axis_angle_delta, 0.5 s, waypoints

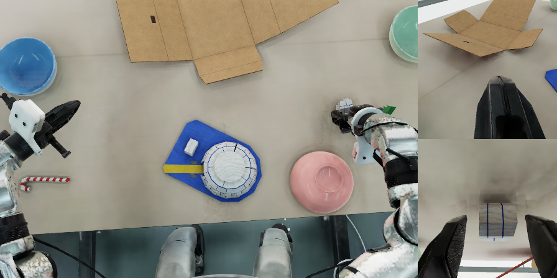R 368 -302 28, 50 5 -87, -12 99 -1, 52. L 366 246 160, 68 -68 -26, -71 -71 0, 0. Camera 140 12 826, 22 -1 -98, -5 -100 0

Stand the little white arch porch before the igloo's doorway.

right position: 0.5 0.0 -0.9; rotation: 0.73 0.19 -0.66 0.3; gripper: 5.1
left rotation: 0.05 0.04 -1.00 0.1
